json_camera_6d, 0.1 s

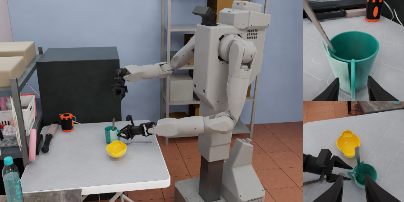R -212 -8 1951, -6 80 -59, -100 -2 7, 30. L -199 202 1947, -94 17 30, 24 -33 91, 39. Camera 931, 0 -94 -34
{"right": {"position": [-0.212, -0.008, 1.951], "rotation": [-0.045, -0.597, -0.801, -0.997, -0.019, 0.070], "gripper": 0.030}, "left": {"position": [-0.199, 0.202, 1.947], "rotation": [-0.256, -0.929, -0.266, 0.237, -0.327, 0.915], "gripper": 0.039}}

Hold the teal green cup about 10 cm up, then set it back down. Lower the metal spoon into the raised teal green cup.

{"right": {"position": [-0.212, -0.008, 1.951], "rotation": [-0.045, -0.597, -0.801, -0.997, -0.019, 0.070], "gripper": 0.030}, "left": {"position": [-0.196, 0.201, 1.945], "rotation": [-0.251, -0.929, -0.272, 0.238, -0.331, 0.913], "gripper": 0.040}}
